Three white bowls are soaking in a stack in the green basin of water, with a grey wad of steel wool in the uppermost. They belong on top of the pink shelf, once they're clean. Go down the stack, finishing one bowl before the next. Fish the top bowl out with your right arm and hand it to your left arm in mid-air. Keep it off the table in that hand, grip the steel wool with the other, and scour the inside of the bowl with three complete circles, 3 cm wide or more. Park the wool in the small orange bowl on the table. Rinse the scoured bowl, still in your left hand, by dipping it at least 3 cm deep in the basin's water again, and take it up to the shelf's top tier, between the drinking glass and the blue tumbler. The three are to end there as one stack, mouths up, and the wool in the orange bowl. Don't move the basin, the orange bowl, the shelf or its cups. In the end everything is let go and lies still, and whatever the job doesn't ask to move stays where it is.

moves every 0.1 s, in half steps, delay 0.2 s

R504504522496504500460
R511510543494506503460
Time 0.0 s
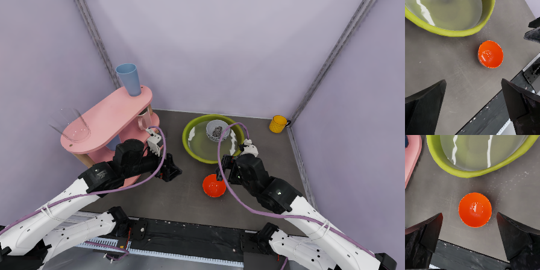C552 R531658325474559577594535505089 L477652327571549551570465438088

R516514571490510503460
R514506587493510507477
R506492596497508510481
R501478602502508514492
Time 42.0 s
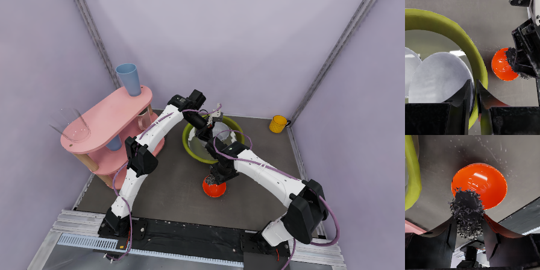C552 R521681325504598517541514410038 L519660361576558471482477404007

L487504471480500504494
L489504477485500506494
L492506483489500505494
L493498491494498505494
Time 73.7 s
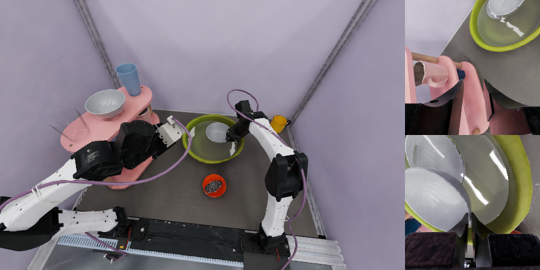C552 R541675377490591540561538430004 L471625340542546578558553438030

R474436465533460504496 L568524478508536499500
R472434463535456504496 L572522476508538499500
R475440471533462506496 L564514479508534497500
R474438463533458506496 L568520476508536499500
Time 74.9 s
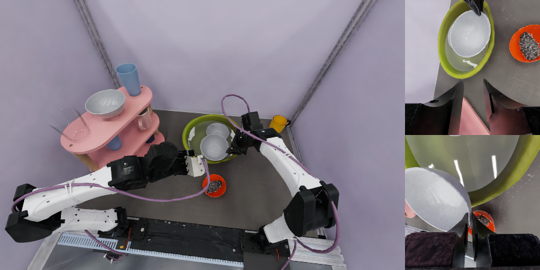C552 R537667354470583546586545475004 L496643330570550552515561422030

R474458469523468508496 L560526477504534502500
R475462477521474508496 L554520478504532500500
R478466482519478508496 L552516480504530500500
R480470484517480508496 L546516483502526500500
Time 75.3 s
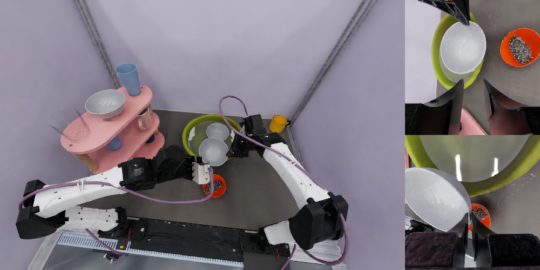C552 R535664348464581547589545491004 L503648327575552542501562421030

R480468486515482508496 L541514485502522500500
R483468490515486510496 L535510486500518498500
R483470494513490511496 L531508487500518498500
R483470494511490511496 L529508487500516498500
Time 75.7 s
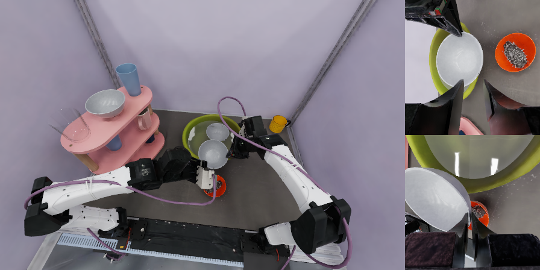C552 R535664346462580546590544497004 L508651325578553534491563423030

R483470496511492511496 L529510489500516498500
R484472498511492511496 L529512489500516498500
R486472498511494509496 L525508491500512498500
R488478501509496507496 L519506492500510498500
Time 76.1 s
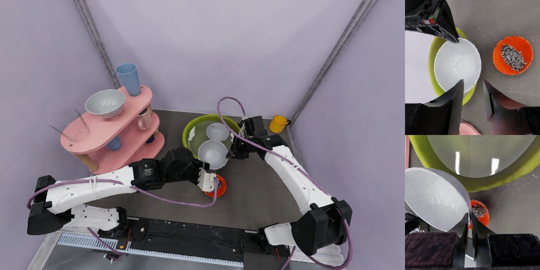C552 R534663346460579546589545499004 L510652324579553530487563424030

R490488505507498505496 L515502494498506498500
R495498509 L515500494498506496500
R499504506 L513500494498504496500
R500504504 L514500496
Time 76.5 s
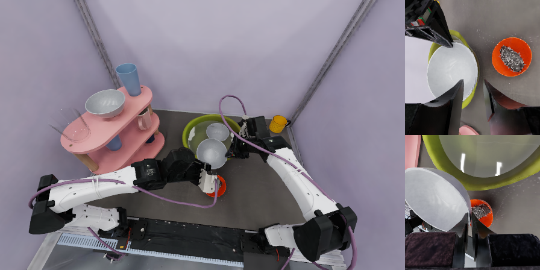C552 R533660345456576548587549503004 L511653323580554528484563424030

R500504504 L512500497
R502504502 L508500497
R502504502 L504498500
R502504502
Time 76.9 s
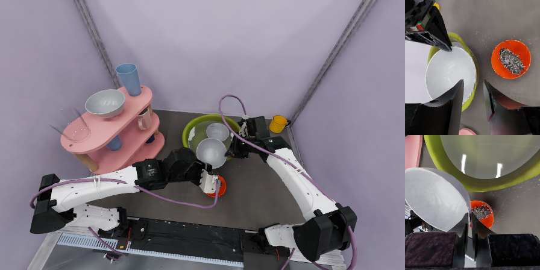C552 R532659345456575549587549504004 L513654323580553527483563424030

R502504502
R502504502
R502504502
R502504502
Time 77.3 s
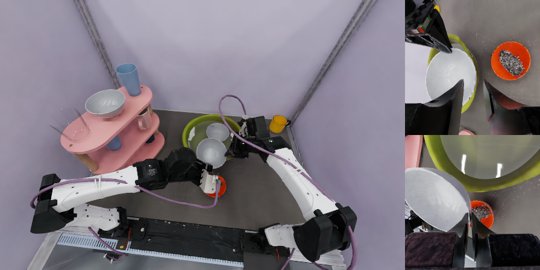C552 R532659345456575549587549504004 L513653323581552526483563424030

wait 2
L505514508502500500500
L510528515
L515540523504500498500
L517546522
L513532523
L513518523506500495500
L512510521506502495500
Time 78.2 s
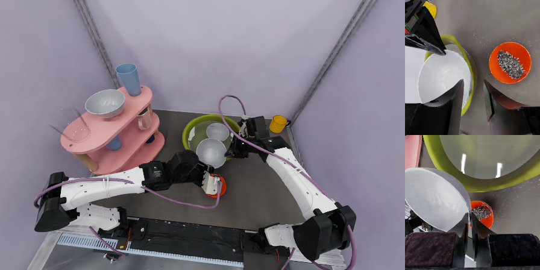C552 R532660346456575549587549504004 L515660324581553526483563424030

L510512519
L506514517
L504516516
L504516514
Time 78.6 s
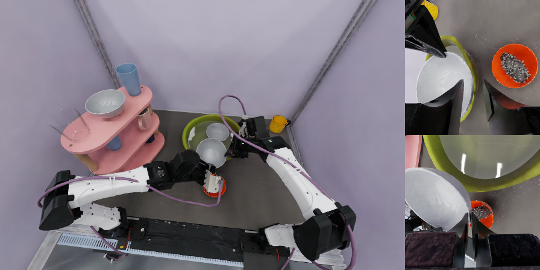C552 R532660346456575549587549504004 L517661326582551526484564425030

L504518516
L504520516
L501516512
L499510508
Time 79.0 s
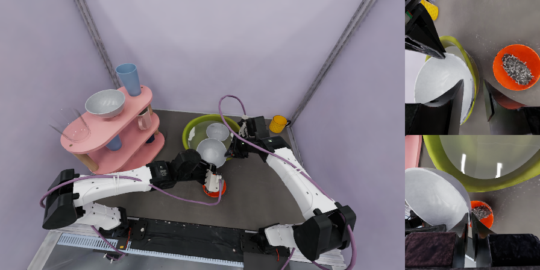C552 R532660346456575549587549504004 L518663328582551526484564425030

L497506506
L497504506
L496506504
L495506507
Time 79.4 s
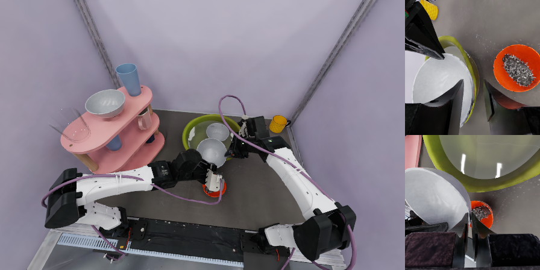C552 R532660346456575549587549504004 L519664329582550526484565425030

L494506505
L496504504
hold
hold
hold
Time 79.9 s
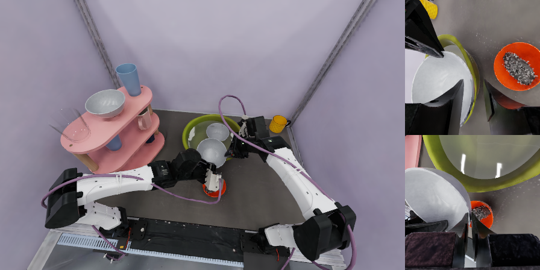C552 R532660346456575549587549504004 L518665329582551526483565426030

L500500500500500500470
L500500500500500500470
L500500500500500500482
L500500500498498500495
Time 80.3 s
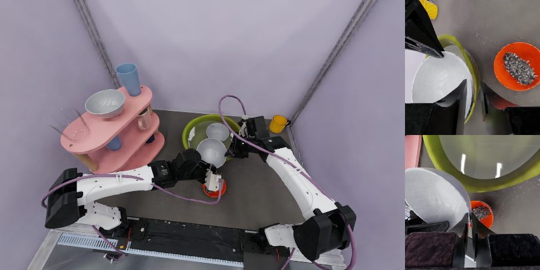C552 R532660346456575549587549504004 L518665329582551526483565426012

L500500500498498500494
L500500500500498500494
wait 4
R500500500500500500524
R500500500500500500524
R500500498500500500521
R501502494 L502486504
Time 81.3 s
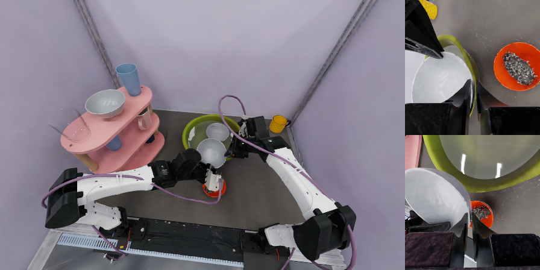C552 R532660346456575549587549504016 L518666329582552526483564425006

R503504494 L507472505505500491494
R503504494 L507470507507502491494
R503504494 L507470507507502491494
R512490485504504498500 L509470505507502491494
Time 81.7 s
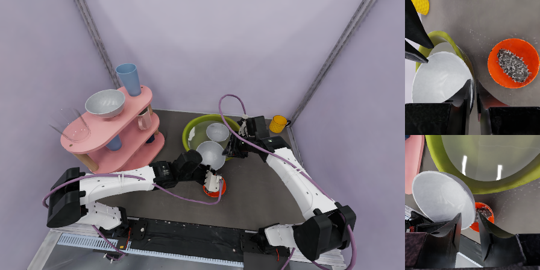C552 R532659346455574550587549505027 L517669329580555525481562423006

R521474476510508499500 L508472503507502491494
R532460464512518497524 L508472503507502491494
R537452454510526497524 L506476503505502493494
R533474456493536495517 L504480502504500496494
R528500463477542492500 L502484500
R519526468463546492500 L484490504
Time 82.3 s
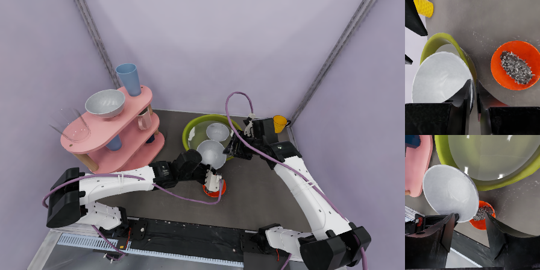C552 R535650342457569559586551504050 L518667329581553525482564425006

R513528470461548492500 L469494509
R511528475461550492500 L441500514
R511530473461552492500 L416518519
R509534473461552492500 L403538517495502507494
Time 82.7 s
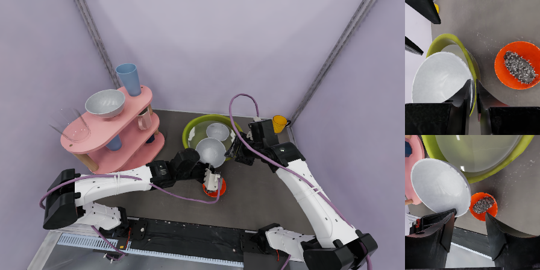C552 R536651337469576556585549482051 L516663330583549527485566426006

R505540471461552490500 L403548513493504511494
R510532479471540491500 L435548497491508511494
R504538477471540491500 L437552491489510513494
R501544476471542489500 L433554491487510513494
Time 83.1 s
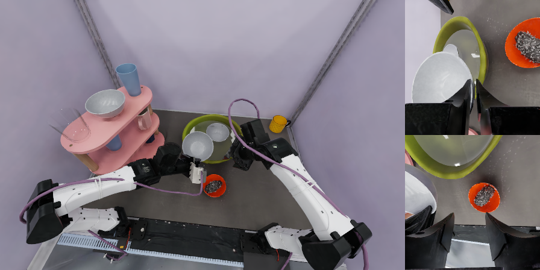C552 R534654333480586547580543457051 L502660336583545533491569428006

R489560473467546490500 L427558492485510514494
R479572470464548488500 L425558496485506514494
R477582472466548488500 L456554485485510512494
R477588472468546487500 L481554474485512512494
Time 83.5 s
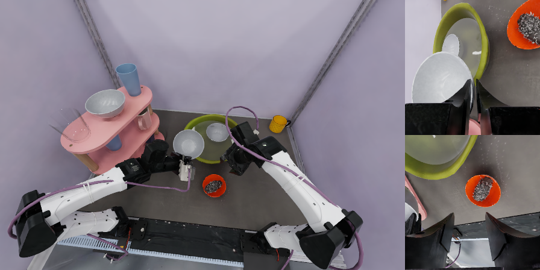C552 R531660330487592538571535439051 L492661339582546534491569428006

R493574477474536487500 L495554470483512510494
R498572478478532486500 L497552472483510510494
R498564484483526488500 L497552476483508510494
R496564482485522488500 L496550478485508510494
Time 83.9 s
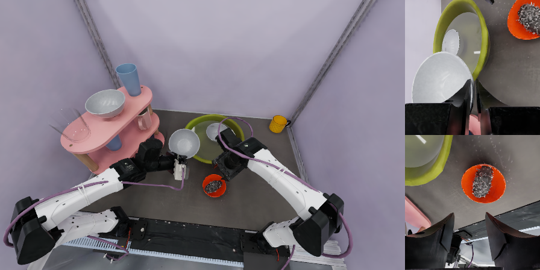C552 R524669327493596527560526424051 L489661340583546533490569429006

R496560486487516487500 L496546480485506510494
R499554490489514487500 L496536486489504507494
R501546492491512489500 L499520494492502505494
R503542492493510489500 L502510500
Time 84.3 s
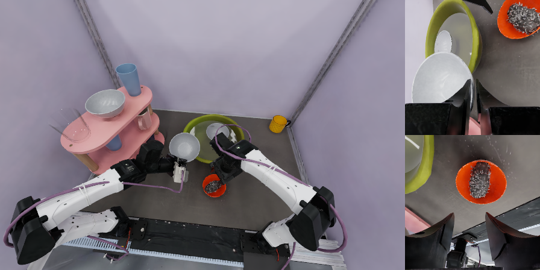C552 R521675325496598521553520418051 L488665337582549528486566426006

R507542489493508489500 L500504502
R507542489493506489500
R507542489491506487500 L500496504
R507542489491506487500 L500496504
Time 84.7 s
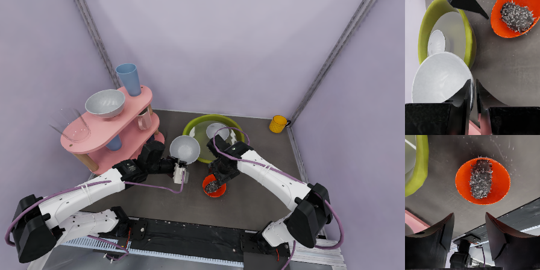C552 R519678325497598520550519415051 L488668336581552526484563424006

R511536489493504487500 L500496504
R513530489495502489500 L500496504
R517526488495502489500 L500496502
R519524488495502489500 L502496502
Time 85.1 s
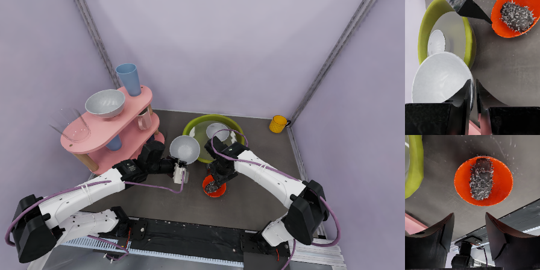C552 R518680325497598519548518414051 L488668336581552526484563424006

R519524488495502489500 L502496502
R519524488494500487500 L502496502
R517520490495500489500 L502496502
R513514494497500490500 L502496502
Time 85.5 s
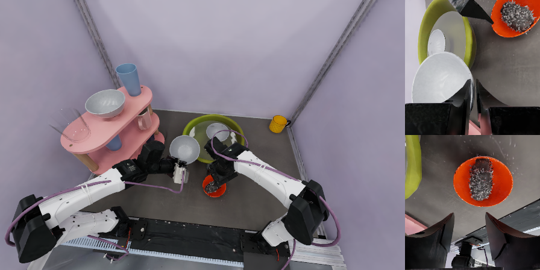C552 R518681324498598518548517414051 L488668336581552526484563424006

R511510495497500492500 L502496502
R510506495 L502496502
R506502495 L502496502
R504500496 L502496502
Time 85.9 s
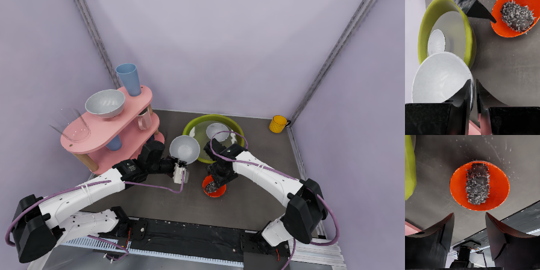C552 R519683324501598518548515414051 L488668336581552526484563424006

R502500496 L502496502
L502496502
L502496502
L502496502
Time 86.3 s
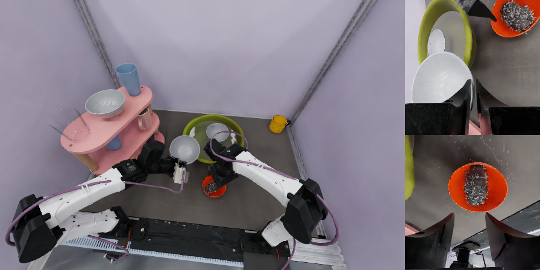C552 R520683324502598517549514414051 L488668336581552526484563424006

L500494502
L500496502
L500496502
L500496502
R498518502
R496538502500502502500
R496560502
R493568507502504504500
R487546513505504506500
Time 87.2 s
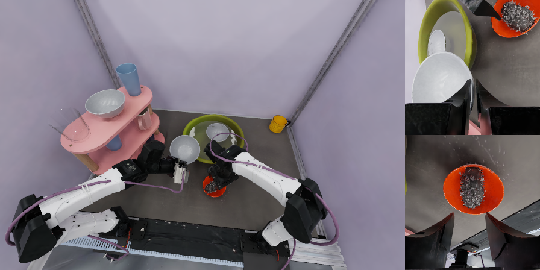C552 R521687322504599515549511413051 L488668337581552526484563424006

R484536518507504507500
R484530520509502507500
R488526515507502507500
R489528513505500506500
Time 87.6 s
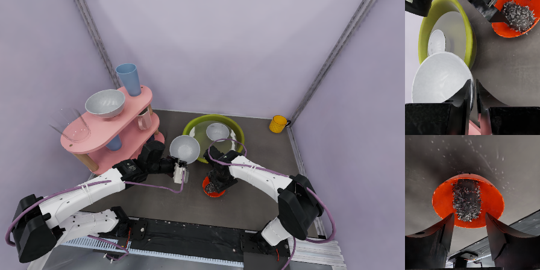C552 R521695322505599514548510413051 L488668337581552526484563424006

R489524513505500506500
R489526513505500506500
R493520511505500506500
R493518511505500506500
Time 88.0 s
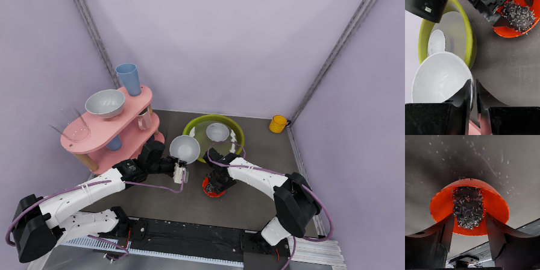C552 R521699322505599514547510413051 L488668337581552526484563424006

R493516511505500506500
R493518509504500504500
R493520509
R493518509
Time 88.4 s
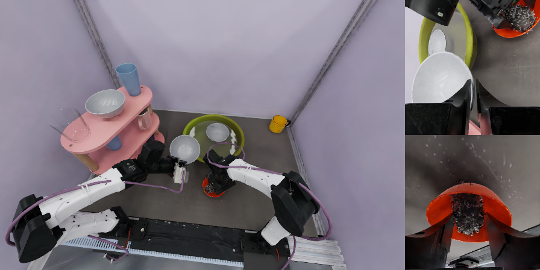C552 R520702322505599515547511413051 L488668337582552526484564424006

R495510509
R495506509504500504500
R495502509504500504500
R495502509
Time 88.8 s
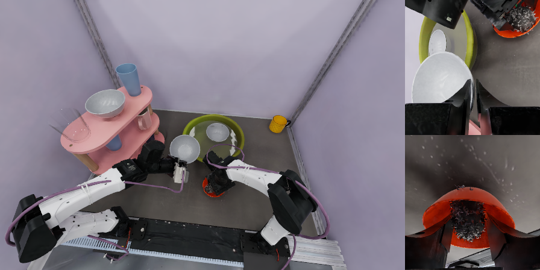C552 R520704322505599514547511413051 L488667337582552526484564424006

R497502506
R497500506
R498500504
R498498504
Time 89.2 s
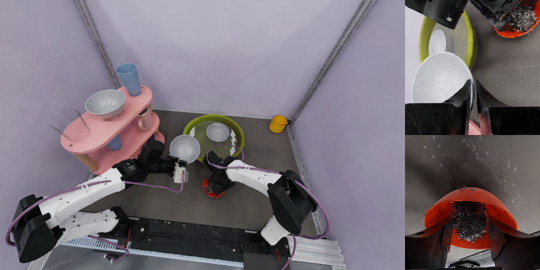C552 R520705323504599515547512413051 L488667337582552526484564424006

hold
hold
hold
hold
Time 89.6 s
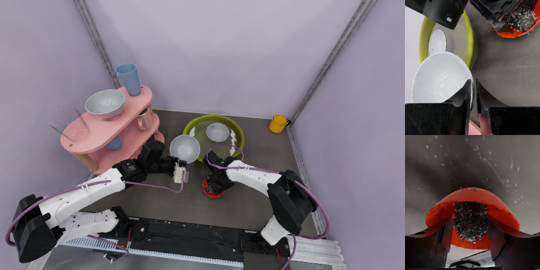C552 R519705323503599516547513413051 L488667337582552526484564424006

R500498500500500500460
R500498500500500500460
R500498500500500500460
R500498500500500500464
R500498500500500500464
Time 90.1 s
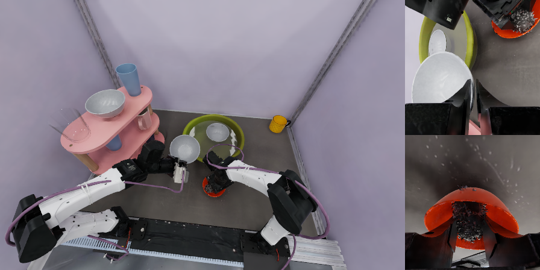C552 R519705323503599516547513413036 L488667337582552526484564424006

R500498500500500500464
R500482500
R498466500
R496446504
R495428507
R495404509
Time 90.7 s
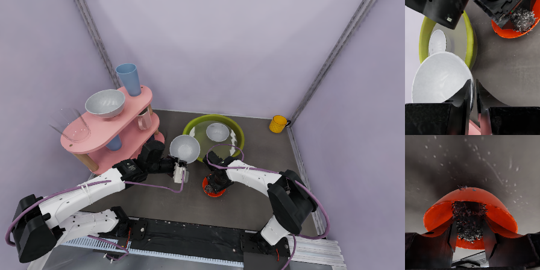C552 R520704323504599516547512413036 L488667337582552526484564424006

R498392504
R502396500
R509398507502500502490
R516402514502498500490
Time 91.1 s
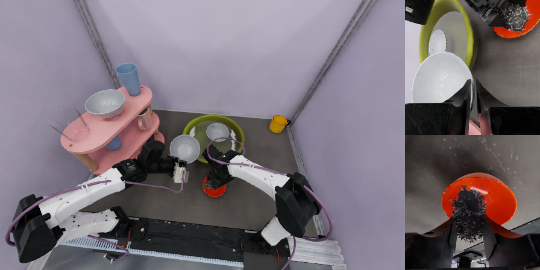C552 R518693325502598517547514413036 L488667337582552526484564424006

R516408520504498500490
R523408530506496501490
R532412533508496501490
R534418531508494501490
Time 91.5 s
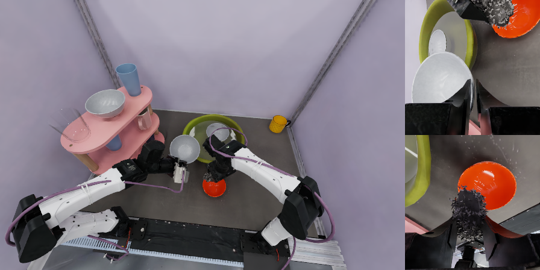C552 R518680328501598520547517413036 L488667337582552526484564424006

R537416530510494501490 L513500494
R541416528510492501490 L525498493
R541420526510492501490 L531498493
R551420525510492503490 L549496491
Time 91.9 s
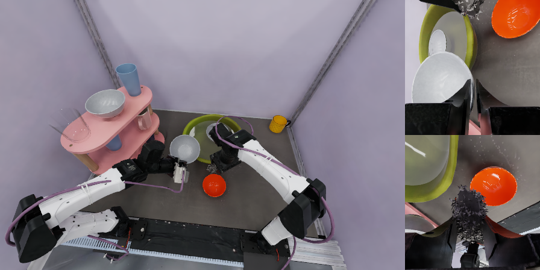C552 R523669334500597524547521414036 L488667337582552526484564424006

R555420520512490503490 L559494489
R554424516510490503490 L559492491
R529426511513488507490 L567490491502494498494
R503430508515488508490 L574490492502492498494
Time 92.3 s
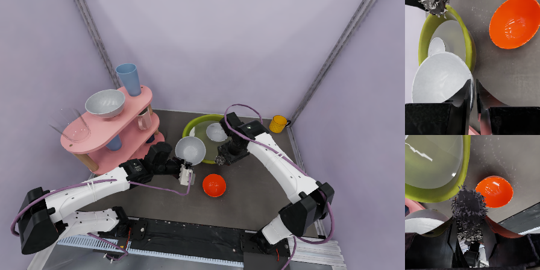C552 R531660339501596528547524415036 L496667334582552524481563425006

R490446501513488507490 L556492498502492498494
R466462502511490507490 L552492498502492498494
R452474501509492507490 L540492502502490498494
R440478505509494507490 L542492499502490498494
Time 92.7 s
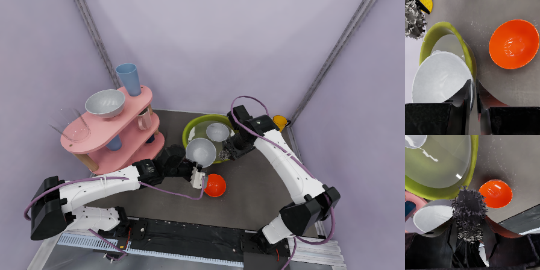C552 R533653342499595532549529418036 L507666331582552522480563425006

R443482510509498507490 L540494498502492498494
R462488516507502505490 L528496497502492498494
R468492520506504503490 L520496500502492498494
R472488519508506503490 L518496502502492498494
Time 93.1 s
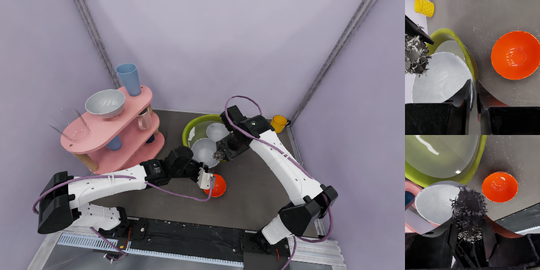C552 R526652340496594534553531421036 L512666330582552523481564425006

R470486519511504505490 L518496502502492498494
R470486519509504505490 L520496502502494500494
R470486521509504505490 L518496500502494500494
R468486524509504505490 L518496500
